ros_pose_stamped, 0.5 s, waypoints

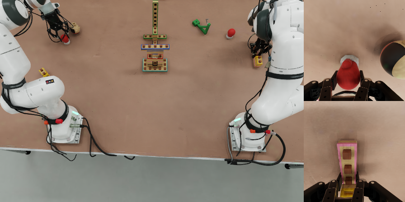R 465 -647 15, -37 0 -93, -1 -100 0, 32. L 535 630 41, -44 -29 -85, 56 -83 0, 50. Camera -307 -3 1138, 36 2 -93, 5 -100 -1
right_pose: {position: {x: 0.4650, y: -0.6474, z: 0.0150}, orientation: {x: 0.982, y: -0.004, z: -0.189, w: 0.001}}
right_gripper: {position: 0.0317}
left_pose: {position: {x: 0.5345, y: 0.6298, z: 0.0414}, orientation: {x: 0.919, y: 0.284, z: -0.262, w: 0.079}}
left_gripper: {position: 0.0498}

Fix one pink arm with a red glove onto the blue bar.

right_pose: {position: {x: 0.4660, y: -0.6469, z: 0.0162}, orientation: {x: 0.983, y: -0.004, z: -0.183, w: -0.002}}
right_gripper: {position: 0.0000}
left_pose: {position: {x: 0.5357, y: 0.6309, z: 0.0397}, orientation: {x: 0.922, y: 0.277, z: -0.258, w: 0.077}}
left_gripper: {position: 0.0090}
